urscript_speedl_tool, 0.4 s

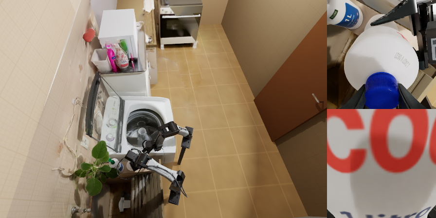R -227 1322 309, -64 -6 -77, -72 -32 62, 77. L -192 1203 281, -29 95 14, 80 16 58, 30. Camera 1939, 0 85 52, 100 0 0

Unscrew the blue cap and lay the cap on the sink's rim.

speedl(in_tool([-0.001, 0.001, -0.001, 0.00, 0.00, -0.02]), a=5) # right
rq_move(115) # right
speedl(in_tool([-0.001, 0.001, 0.001, -0.01, 0.00, -0.75]), a=5) # left
rq_move(217) # left
